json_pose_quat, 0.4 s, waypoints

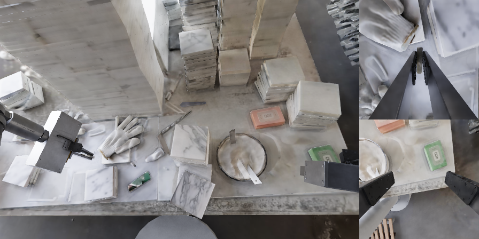R 392 -428 142, 26 1 -97, -2 -100 -1, 94. L 380 276 44, -2 -22 -98, -100 2 1, 9. Camera 248 -172 696, 41 20 -89, 16 -98 -15
{"right": {"position": [0.392, -0.428, 0.142], "rotation": [0.005, -0.991, 0.009, -0.132], "gripper": 0.094}, "left": {"position": [0.380, 0.276, 0.044], "rotation": [0.084, 0.695, -0.710, 0.071], "gripper": 0.009}}

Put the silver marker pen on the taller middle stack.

{"left": {"position": [0.407, 0.127, 0.109], "rotation": [0.104, 0.723, -0.677, 0.093], "gripper": 0.000}}
